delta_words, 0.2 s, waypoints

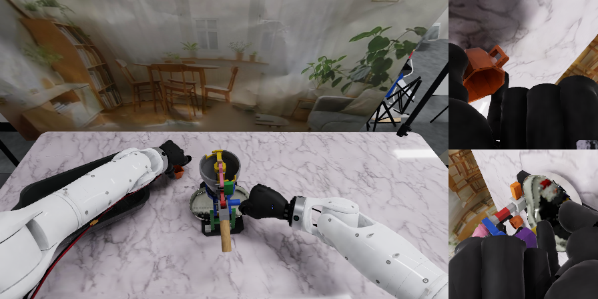R 87 636 364, -19 92 34, 86 33 -40, 18, tips -14 -134 184, 0 -163 191, -24 -135 99, -2 -129 88, 10 -129 84. L -171 677 528, 0 100 -1, 30 1 95, 38, tips -21 130 201, -6 175 192, -23 135 90, -9 132 79, 7 126 76. Camera 705, 0 73 68, 100 -1 0

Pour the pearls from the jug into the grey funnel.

R right 0 tipaway 0 open 3t500500500i500500500r500500500 L right 2 up 27 near 7 tipaway 1 ccw 1 close 15t500500500i500500500
